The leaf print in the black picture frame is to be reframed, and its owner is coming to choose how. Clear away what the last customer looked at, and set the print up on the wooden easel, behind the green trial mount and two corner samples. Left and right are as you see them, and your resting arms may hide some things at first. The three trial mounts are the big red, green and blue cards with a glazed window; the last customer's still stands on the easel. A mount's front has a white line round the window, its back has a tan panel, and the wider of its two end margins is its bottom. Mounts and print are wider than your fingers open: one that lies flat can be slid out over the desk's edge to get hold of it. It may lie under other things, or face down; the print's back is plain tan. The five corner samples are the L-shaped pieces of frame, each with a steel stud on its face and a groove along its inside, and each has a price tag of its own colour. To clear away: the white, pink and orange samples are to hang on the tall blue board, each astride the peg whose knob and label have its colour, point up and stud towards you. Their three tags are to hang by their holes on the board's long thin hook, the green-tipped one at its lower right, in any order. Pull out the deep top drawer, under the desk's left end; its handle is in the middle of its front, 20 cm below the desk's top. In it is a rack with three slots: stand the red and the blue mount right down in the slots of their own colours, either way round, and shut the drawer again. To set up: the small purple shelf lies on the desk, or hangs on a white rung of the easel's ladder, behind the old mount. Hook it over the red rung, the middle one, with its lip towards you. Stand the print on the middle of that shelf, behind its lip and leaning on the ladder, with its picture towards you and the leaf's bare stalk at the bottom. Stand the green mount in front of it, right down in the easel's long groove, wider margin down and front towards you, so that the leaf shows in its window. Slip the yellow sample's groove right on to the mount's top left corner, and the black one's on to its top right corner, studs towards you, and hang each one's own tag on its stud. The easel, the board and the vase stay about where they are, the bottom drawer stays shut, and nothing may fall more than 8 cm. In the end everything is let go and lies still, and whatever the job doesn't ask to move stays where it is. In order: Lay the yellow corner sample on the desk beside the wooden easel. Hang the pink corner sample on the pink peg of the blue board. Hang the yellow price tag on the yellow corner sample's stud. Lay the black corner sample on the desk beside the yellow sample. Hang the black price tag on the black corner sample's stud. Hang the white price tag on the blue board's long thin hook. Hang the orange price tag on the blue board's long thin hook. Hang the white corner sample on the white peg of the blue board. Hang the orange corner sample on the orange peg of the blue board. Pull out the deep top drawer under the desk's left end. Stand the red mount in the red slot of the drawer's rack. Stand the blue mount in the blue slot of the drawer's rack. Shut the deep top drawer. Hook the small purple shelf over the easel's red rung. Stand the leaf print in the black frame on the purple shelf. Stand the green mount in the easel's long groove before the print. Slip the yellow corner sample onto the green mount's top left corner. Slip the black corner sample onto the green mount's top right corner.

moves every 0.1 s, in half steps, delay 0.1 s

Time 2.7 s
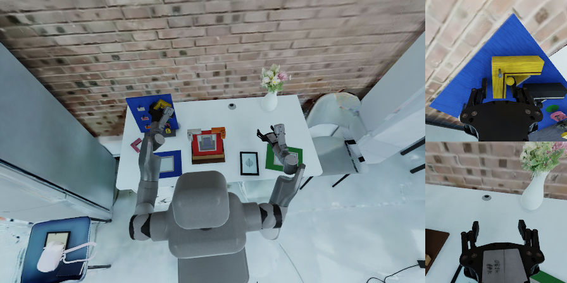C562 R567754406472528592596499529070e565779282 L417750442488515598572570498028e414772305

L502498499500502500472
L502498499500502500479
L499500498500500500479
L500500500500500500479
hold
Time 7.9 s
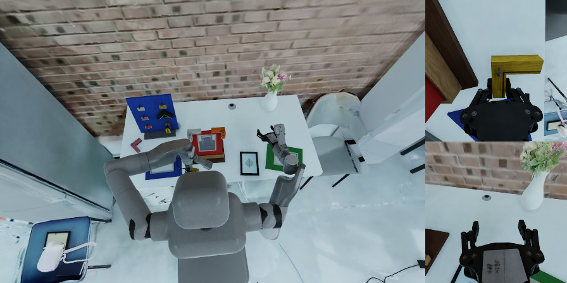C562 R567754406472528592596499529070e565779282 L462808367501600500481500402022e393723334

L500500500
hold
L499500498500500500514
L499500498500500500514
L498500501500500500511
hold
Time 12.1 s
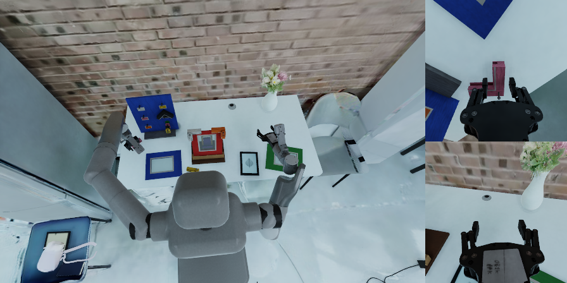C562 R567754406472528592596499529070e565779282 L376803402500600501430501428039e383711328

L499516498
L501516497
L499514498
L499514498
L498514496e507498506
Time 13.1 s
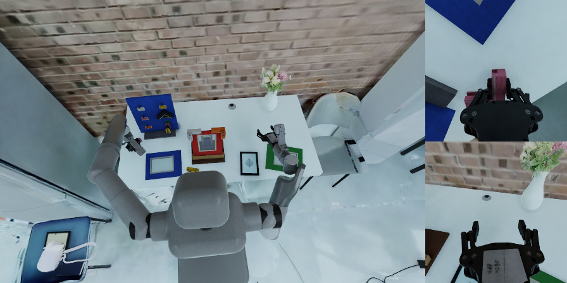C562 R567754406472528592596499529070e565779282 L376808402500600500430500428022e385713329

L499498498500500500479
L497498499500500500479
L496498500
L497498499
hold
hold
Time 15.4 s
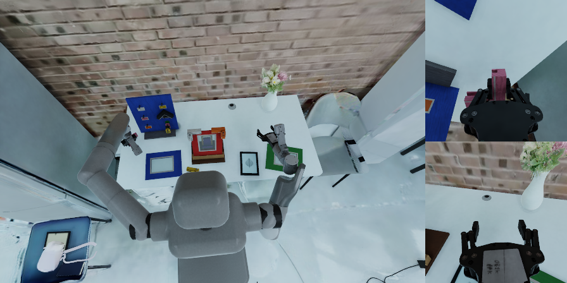C562 R567754406472528592596499529070e565779282 L369797408477596515420490441022e380705323

L469482525524534540490
L474482520526536539490
L478482519523536538490
L484482514524536535490
L489480509526538534490
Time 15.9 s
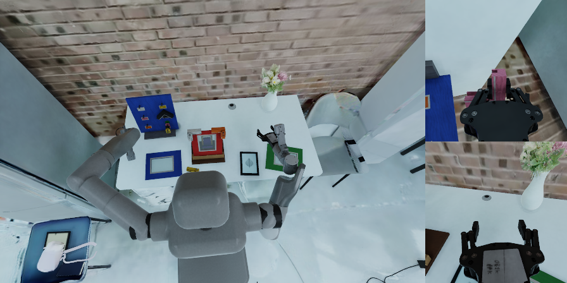C562 R567754406472528592596499529070e565779282 L361791415455575548412470464022e374703315

L504478500525540532490
L518472496526540530490e469520441
L539466504527540527490e474526448
L552466509528540525490
L563462509527540525490
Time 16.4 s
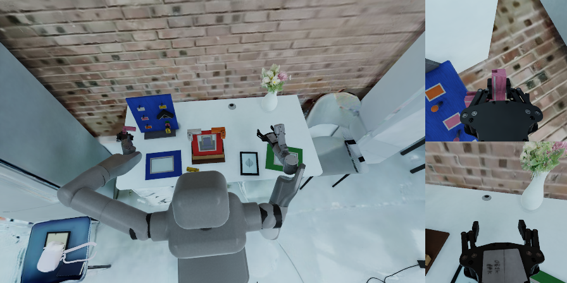C562 R567754406472528592596499529070e565779282 L367780418462544581414450487022e368706303

L559464500524538524490
L555468495520532520490e488520468
L551470492518526516490e491522469
L548472500515522513490
L548470509512518512490
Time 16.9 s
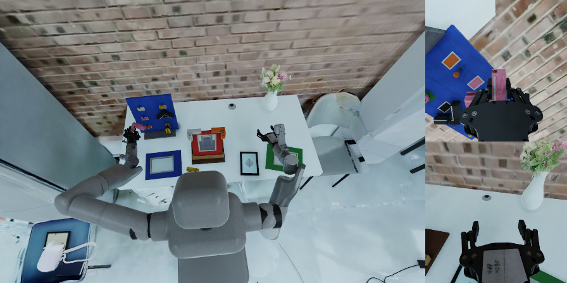C562 R567754406472528592596499529070e565779282 L381771419481522596423436499022e366709299

L544468529510516513490
L544470544510516513490
L525482532506510508490e506508519
L510494513e502510504
L498504501
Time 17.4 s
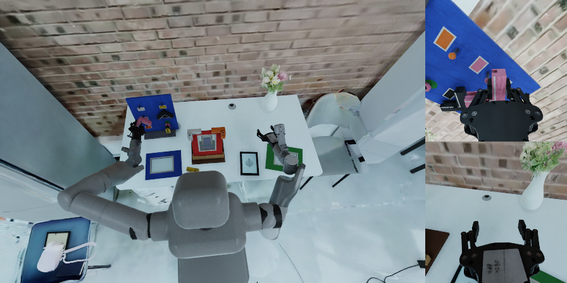C562 R567754406472528592596499529070e565779282 L389765425489514598429430502022e367709302

L496504500
hold
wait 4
L501502508502498499490
L500502515
L504502524
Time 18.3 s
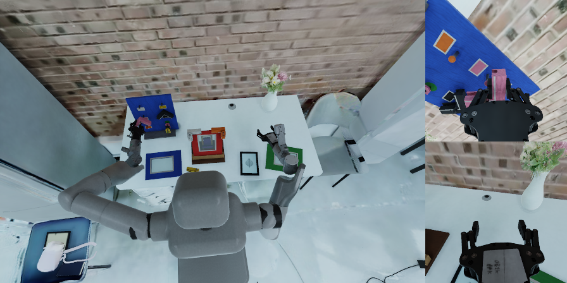C562 R567754406472528592596499529070e565779282 L388766426488514598429430501022e367710303

L500502530
L501504532
L500504530
L503502521
L503502516
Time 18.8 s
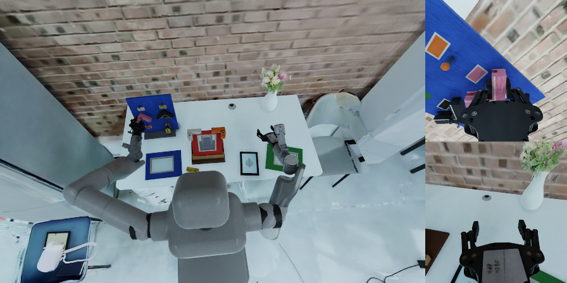C562 R567754406472528592596499529070e565779282 L387766432488514598429430501022e369711308

L503502516
L503502516
L502502514
L504504509
L506508504
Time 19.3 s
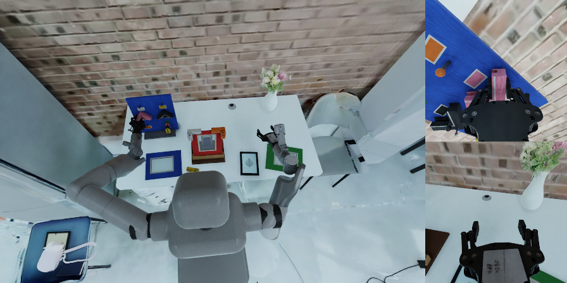C562 R567754406472528592596499529070e565779282 L387767436488514598429430501022e371712310

L504510500
L504510500
L503506501
L502504499
hold
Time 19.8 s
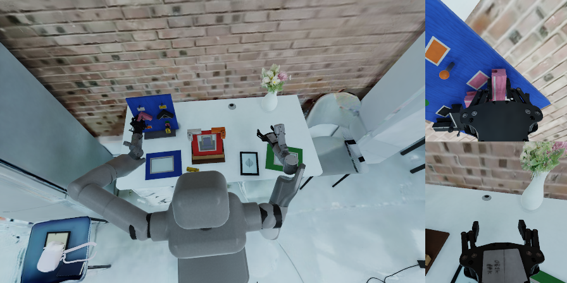C562 R567754406472528592596499529070e565779282 L387768436488514598428430501022e371712311

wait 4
L502502499499500498514
L502502499499500498514
L500502500500500500511
hold
hold
hold
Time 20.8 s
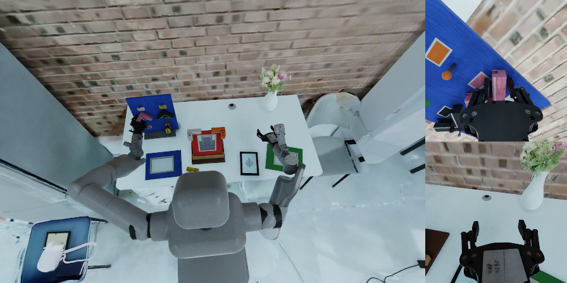C562 R567754406472528592596499529070e565779282 L387769436488514598428430501033e371712310

hold
L504494480
L507492462
L504494450
L504492450
L505496467497498484500
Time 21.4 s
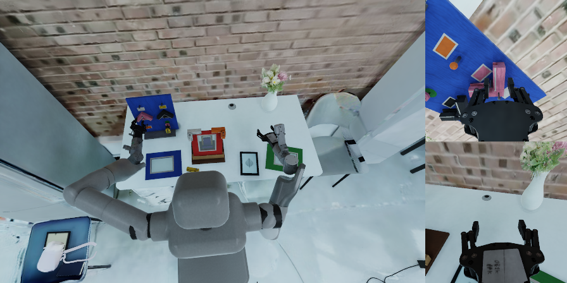C562 R567754406472528592596499529070e565779282 L389768427488514598428430501033e369711306

L507502486494494468500
L511498495496494458500
L513500494497494453500
L509506491493492450500
L514506492494494448500
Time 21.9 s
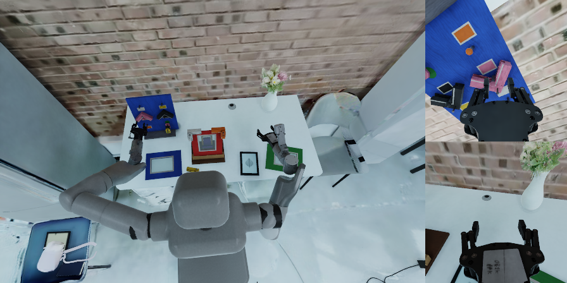C562 R567754406472528592596499529070e565779282 L391770425489522597409458499033e367711301

L516504493495494445508
L514506492494492443508
L515504493496490443505e495516480
L515506495495490441500e496518482
L517512494497490440500
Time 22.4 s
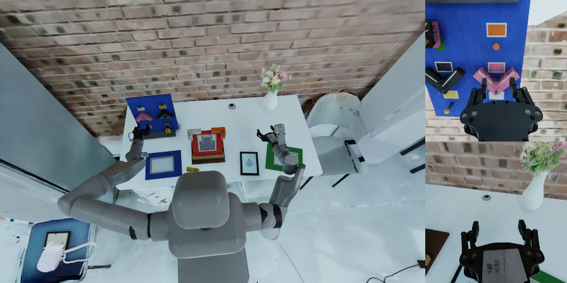C562 R567754406472528592596499529070e565779282 L395772423496532595401508493040e366713298

L518510496498490442500
L518514496495490441500
L514510498498490442500
L514512496500490441500
L515514493498488442500
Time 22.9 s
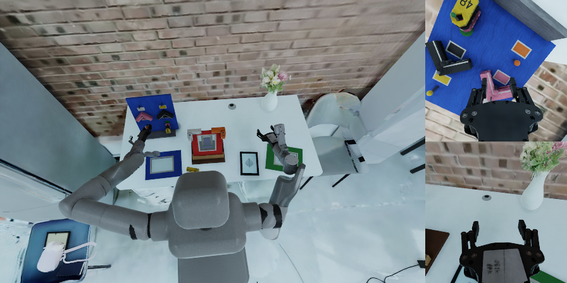C562 R567754406472528592596499529070e565779282 L401776422508534594425564483040e366717296

L514514492499488444500
L518514492501488443500
L517518490498488442500
L522516490498488442500
L524516489500486441500e505532491
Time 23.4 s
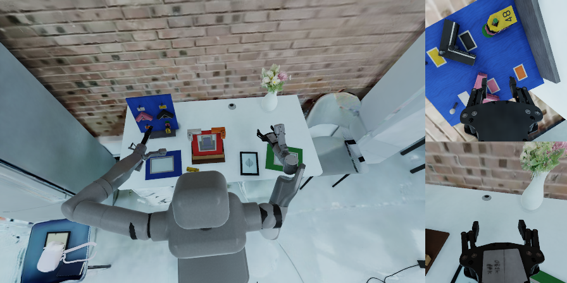C562 R567754406472528592596499529070e565779282 L405779420513529595471593476040e366721295

L526518489501486443500e506536493
L527522488500486441500
L530522489500486441500
L530520489501484443500
L529518487501484443500
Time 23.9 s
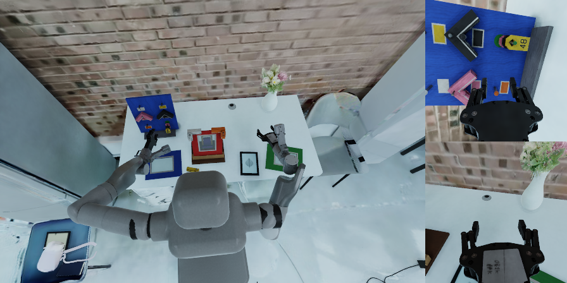C562 R567754406472528592596499529070e565779282 L411784417512521597526594476040e368729294

L531518486501484443500
L534518487501482443500
L536516486501482443500
L536516486500482441500e521550493
L535514491500480441500e524554494
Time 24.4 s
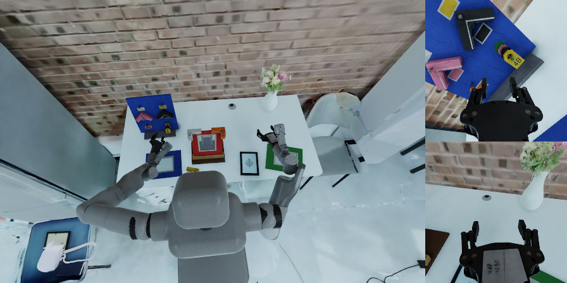C562 R567754406472528592596499529070e565779282 L417788414506516598569571484040e371737295

L533514492500478441500
L534510498501480445500
L530508504501482449500
L525510511501482453500
L520510515502482455500
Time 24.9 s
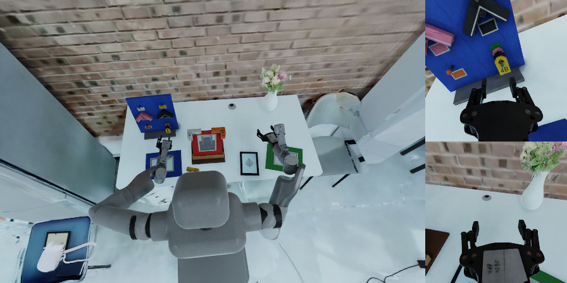C562 R567754406472528592596499529070e565779282 L424791414495516599597525501040e378749295

L518510516501482458500
L515510515501484462500e538542501
L509504509501490478500e524528496
L502502504500496491500
L496498502
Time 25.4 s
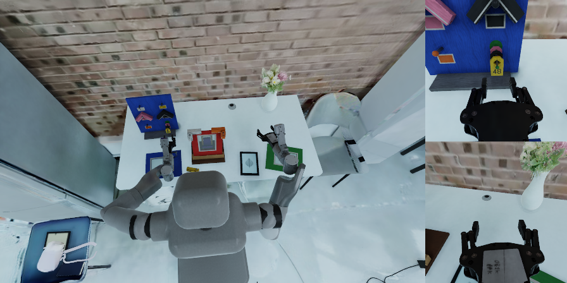C562 R567754406472528592596499529070e565779282 L427793417489518598599500511040e384757296

hold
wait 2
L497502523
L496506539
L494500536501500502500
L496498526
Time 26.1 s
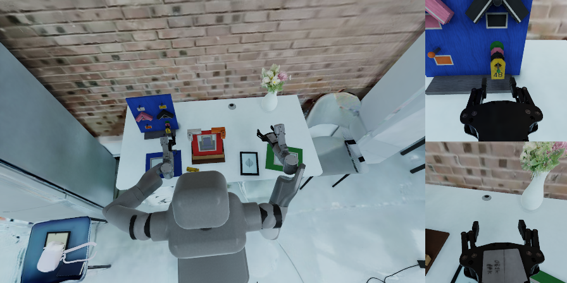C562 R567754406472528592596499529070e565779282 L427795422489518598599500511040e386758298

L497500523
L498500525
L497500523
L498498516
L499498507500500500460
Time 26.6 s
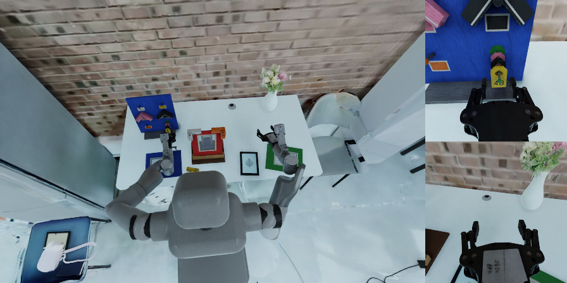C562 R567754406472528592596499529070e565779282 L426795426489518598599500511040e388758301

L499498503500500500460
L499496503500500500471
L499496503500500500475
L499496503500500500475
L499496503501500502475
L500496496
L500496491
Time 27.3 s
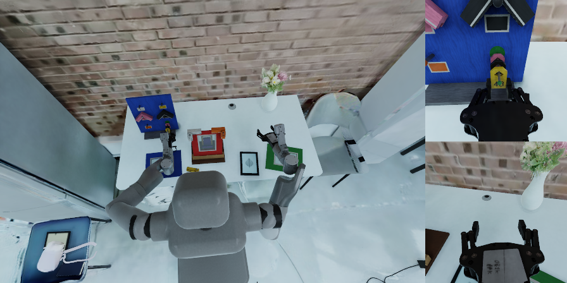C562 R567754406472528592596499529070e565779282 L426795427489518598599501511025e388758301

L501496487
L500498485
L502498484
L501500488
L499502494
